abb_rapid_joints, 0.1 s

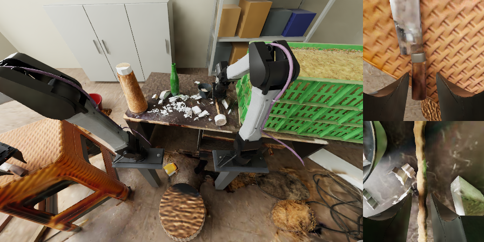R joints 9 103 60 -16 5 10, 390 -173 29, 52 0 -86, -3 -100 -2, 26. L joints 110 103 91 -59 13 34, -114 599 150, 10 38 -92, 96 -27 -1, 38. Camera -247 13 562, 65 4 -76, 4 -100 -2
T_ROB_R: MoveAbsJ [9.1,103.4,59.5,-15.6,5.0,10.3], vmax, fine, tool0;
T_ROB_R: g_MoveTo 26.0;
T_ROB_L: MoveAbsJ [109.8,103.4,91.4,-58.7,12.8,33.6], vmax, fine, tool0;
T_ROB_L: g_MoveTo 37.9;

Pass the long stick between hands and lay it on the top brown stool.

T_ROB_R: MoveAbsJ [9.7,100.7,59.4,-20.1,5.8,10.0], vmax, fine, tool0;
T_ROB_R: g_MoveTo 32.3;
T_ROB_L: g_MoveTo 39.2;
